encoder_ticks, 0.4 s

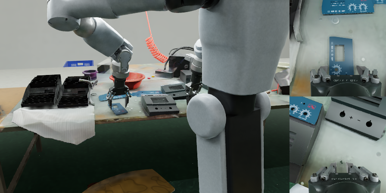R joints 30 58 -110 115 146 2 46, 379 -145 15, 24 2 -97, 8 -100 0, 23. L joints -9 -41 78 -95 -130 28 -47, 507 198 14, 28 -3 -96, -12 -99 0, 73. Camera -522 625 449, 82 -46 -32, -49 -87 0
2392,2706,793,3355,3709,2075,2567,23,1949,1576,2936,969,567,2372,1511,73

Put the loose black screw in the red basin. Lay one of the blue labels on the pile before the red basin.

2379,2703,798,3348,3702,2073,2568,22,1930,1565,2973,976,561,2355,1527,74
